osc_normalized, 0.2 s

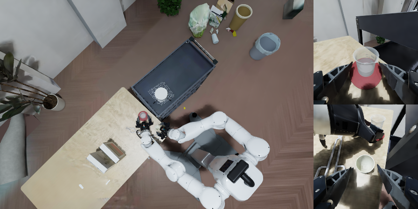R 516 117 24, 59 23 -77, 36 -93 0, 63. L 683 139 24, 73 -50 -48, -56 -83 0, 69. Camera 493 166 1544, 12 -12 -99, -71 -71 0

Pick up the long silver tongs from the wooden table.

[-0.001, 0.000, 0.000, 0.000, 0.000, 0.000, -0.64, -0.004, -0.001, 0.003, 0.000, 0.000, 0.000, -0.81]
